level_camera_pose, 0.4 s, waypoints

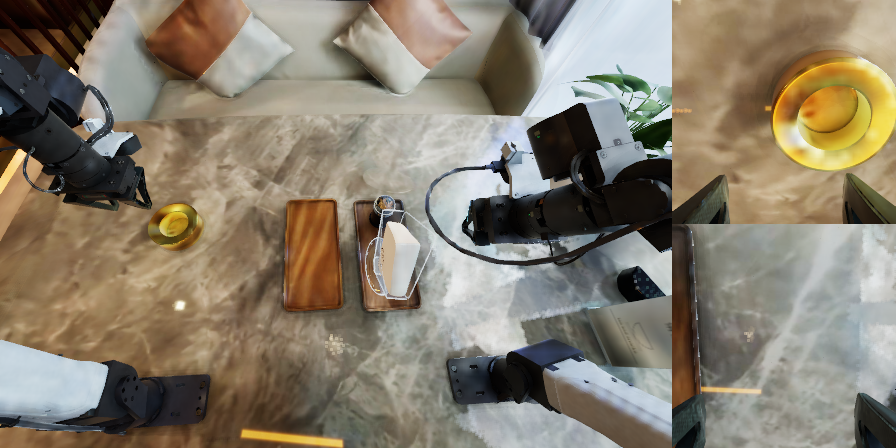R 267 394 194, -1 94 33, 100 -1 6, 74. L -366 431 249, 0 100 -2, 100 0 5, 56. Camera 544, 3 90 44, 100 -3 0
R567598298499594533600499506074 L408608312500600498600500505056

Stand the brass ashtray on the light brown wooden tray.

R567599298499594533600500506075 L409630311500600499600500505056
